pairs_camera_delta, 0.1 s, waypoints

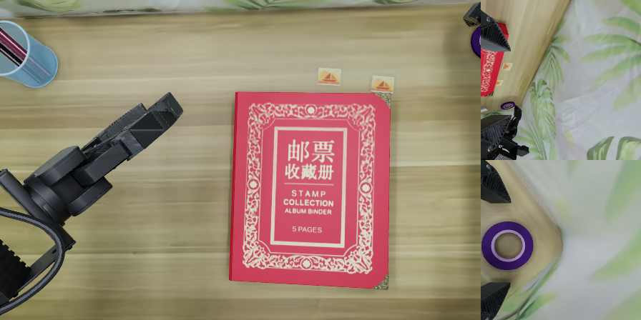R 451 -212 681, 28 -28 92, 81 59 -7, 96. L -95 -64 467, 62 -64 46, 58 -3 -82, 80. Camera 720, -4 -6 -100

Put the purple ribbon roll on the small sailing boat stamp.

R: position x=+2 y=-1 z=+3 rotation rx=+0.4 ry=-0.4 rz=+0.0 grip=-3 | L: position x=+1 y=+0 z=+0 rotation rx=-0.2 ry=+0.0 rz=+0.7 grip=-1
